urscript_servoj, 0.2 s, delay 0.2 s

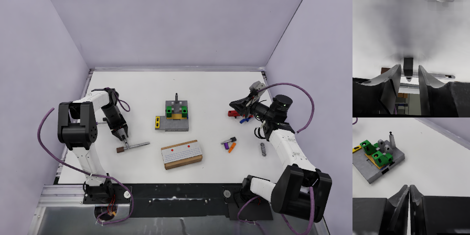R joints -14 70 41 11 -58 -17, 345 -248 209, 69 70 -18, 71 -71 0, 0. L joints 0 115 77 -65 7 -27, 276 275 19, -24 -13 -96, 49 -87 0, 30. Camera -109 13 853, 51 -1 -86, -1 -100 1
servoj([-0.2515, 1.2161, 0.7081, 0.1890, -1.0048, -0.3001]) # right
rq_move(255) # right
servoj([0.0043, 2.0152, 1.3357, -1.1258, 0.1269, -0.4765]) # left
rq_move(170) # left

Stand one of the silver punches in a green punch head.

servoj([0.0024, 2.0149, 1.3396, -1.1310, 0.1281, -0.4696]) # left
rq_move(255) # left
